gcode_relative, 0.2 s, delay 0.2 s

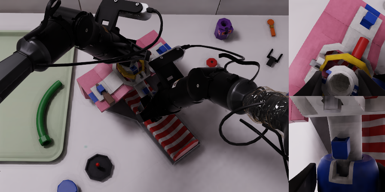R 324 -10 78, 19 45 -87, 64 -73 -23, 54. L 401 52 167, 30 -34 -89, -35 -91 23, 34. Camera -28 -8 864, 43 2 -90, 2 -100 -1

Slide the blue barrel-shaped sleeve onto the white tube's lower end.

T1 G91 G1 X1.6 Y2.3 Z0.1 A0.6 B-1.0 C0.1 S51.2
T2 G91 G1 X0.0 Y0.0 Z0.0 A0.0 B0.0 C0.0 S23.4
